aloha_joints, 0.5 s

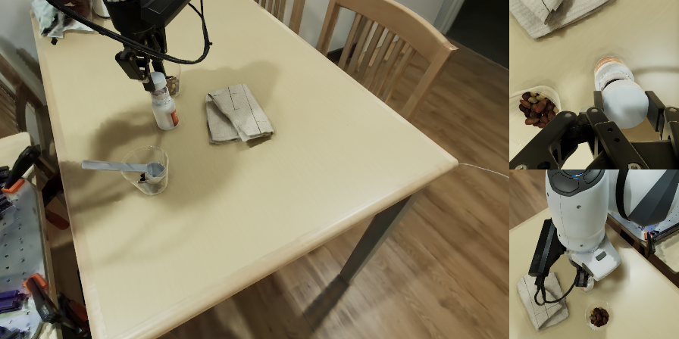R joints -44 2 62 -144 -5 146 -112, 447 138 124, 2 -1 -100, -71 -70 0, 44. Camera 362 -431 495, 31 54 -78, 87 -50 0
[-0.774, 0.033, 1.073, -2.516, -0.083, 2.554, -1.962, 0.50]

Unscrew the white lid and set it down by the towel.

[-0.795, 0.025, 1.096, -2.505, -0.033, 2.522, -2.010, 0.04]
